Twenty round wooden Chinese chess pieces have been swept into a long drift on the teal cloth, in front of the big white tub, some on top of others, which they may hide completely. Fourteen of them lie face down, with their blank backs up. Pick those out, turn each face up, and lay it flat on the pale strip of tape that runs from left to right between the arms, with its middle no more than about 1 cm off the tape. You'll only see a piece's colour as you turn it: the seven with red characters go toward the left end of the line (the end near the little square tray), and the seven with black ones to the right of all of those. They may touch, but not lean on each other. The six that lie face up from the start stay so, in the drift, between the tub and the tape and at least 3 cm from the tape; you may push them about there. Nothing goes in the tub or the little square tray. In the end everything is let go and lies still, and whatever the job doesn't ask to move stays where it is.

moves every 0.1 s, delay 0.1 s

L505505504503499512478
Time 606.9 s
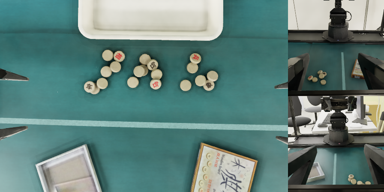C587 R540633250400494501501499600060 L456639254600500501501499400061

L509509508506498524478
L514513513508498531487
L516517515508498532500
L517525515506499532500
L517529514505499532500
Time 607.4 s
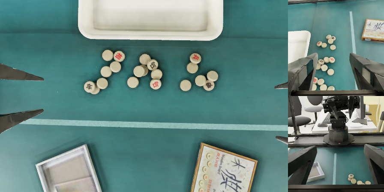C587 R540633250400494501501499600060 L462651258589545505500512401040

L517535515504500532500
L517537515504502532500
L517540516503503532500
L516541514502503532500
L514540513500503531500
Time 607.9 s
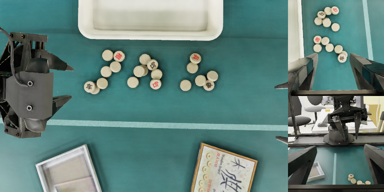C587 R540633250400494501501499600060 L468672264553584507489515402040

L513539512500505531500
L510535511499505530500
L507532511498506530500
L506522508497505523500
L504514507497503517500
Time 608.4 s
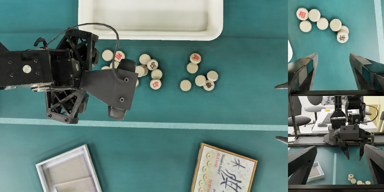C587 R540633250400494501501499600060 L470692268506600502474504403040

L504504505499501507500
L504500504
L504495504
L505493503
L504492503
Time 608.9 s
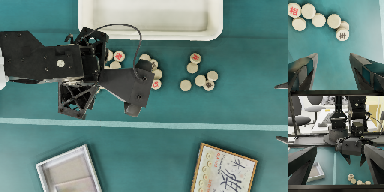C587 R540633250400494501501499600060 L470696268498600501473500404040

L504492503
L504492503
L503492503
L503492502
L504492501
L503493501
L502495501
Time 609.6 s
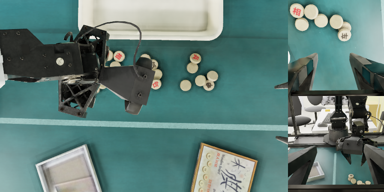C587 R540633250400494501501499600060 L471695269499600501473501404040

L501497500
hold
hold
hold
L498514493
L496529488500500499500
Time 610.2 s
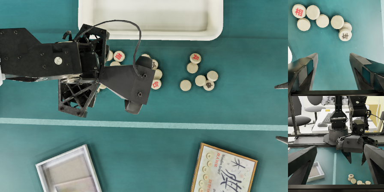C587 R540633250400494501501499600060 L472694269501600501474502404040

L492537487
L490539486
L490533490
L490527492499500502500
L490521494
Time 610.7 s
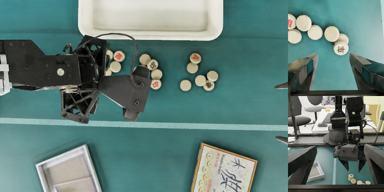C587 R540633250400494501501499600060 L471704267505600502473503404040

L490518494499500503500
L491515494499500504500
L491512494500500504500
L491511494499500504500
L492510495499500503500
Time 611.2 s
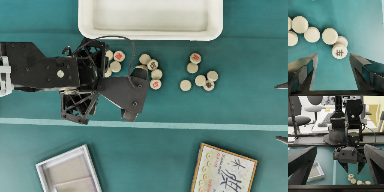C587 R540633250400494501501499600060 L471706266505600502474503404040

L492510496499500503500
L492510496500500503500
L494508496
L496505497
L498503499
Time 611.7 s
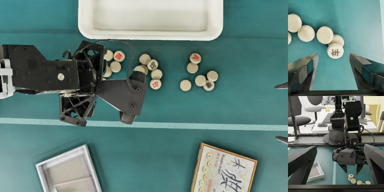C587 R540633250400494501501499600060 L469709265503600501473502404040

hold
hold
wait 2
L499504501500500501500
L498507501
L499508501499500502500
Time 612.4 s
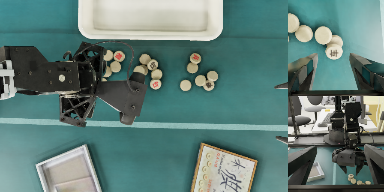C587 R540633250400494501501499600060 L469710265502600501473502404040

L499507500
L500507501
L501507502500500501500
L500507502
L500503501
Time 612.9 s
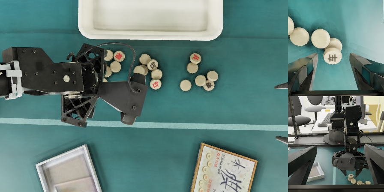C587 R540633250400494501501499600060 L468714265499600501474500404040

L502500502
L502499502
L501499502
L501499502
L502499502
L502499502
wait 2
L501499500500500500472
L502499501500500499472
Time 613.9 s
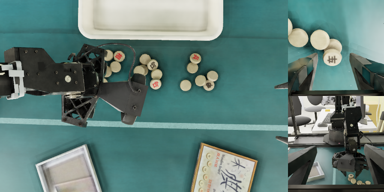C587 R540633250400494501501499600060 L468714265499600501474500404028

L501499501500500500484
L501499501500500500491
L501499501500500500491
L501500500500500500491
L501489500
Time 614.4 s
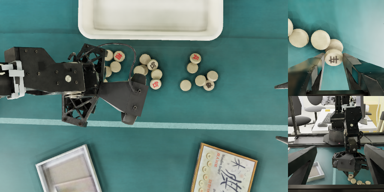C587 R540633250400494501501499600060 L468714265499600501473500404021

L500479500
L491476503500498499490
L483477507500497497490
L479491507500497498490
L481503505500497499490
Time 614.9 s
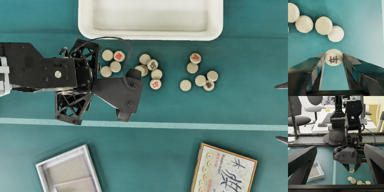C587 R540633250400494501501499600060 L464707267500600501476501403021

L487508501
L492507499
L494509499
L494512499
L494510499
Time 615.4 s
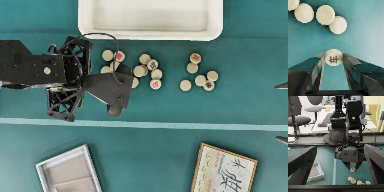C587 R540633250400494501501499600060 L463710267501600501477501403021

L494507499
L493509498
L493511498
L496511499
L497510499
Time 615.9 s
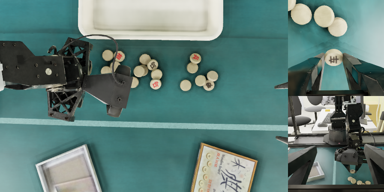C587 R540633250400494501501499600060 L462713267501600501477501403021

L496509499
L496508499
L496505499500500501514
L496503499500500501511
L496502499500500501507
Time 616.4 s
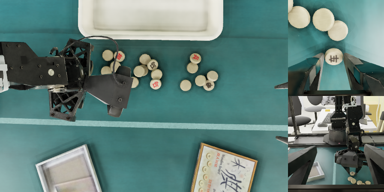C587 R540633250400494501501499600060 L462715267501600501477501403031

L496502499
L497502499
L496502499
L499501499
hold
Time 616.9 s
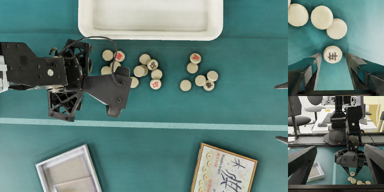C587 R540633250400494501501499600060 L461716267500600501477501403031

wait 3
L499488499
L500476500
L525465504500490499508
L552459509501479497508
L568470511501477496505
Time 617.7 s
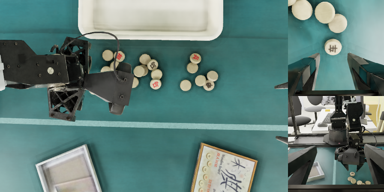C587 R540633250400494501501499600060 L467707268499600500489500401038

L570485512500479498500
L562497510500482498500
L553503509500484498500
L539506507500486498500
L528506505501488497500
